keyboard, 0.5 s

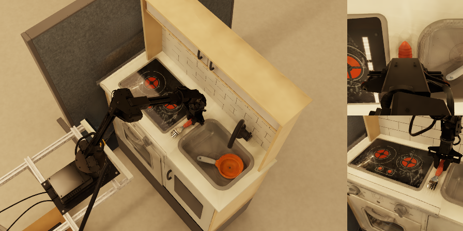R 70 1370 689, 1 100 -1, 64 -1 -77, 20. Camera 1390, 0 89 46, 100 0 0

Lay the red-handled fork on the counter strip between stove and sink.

> d3 r1 s1 l1 z20
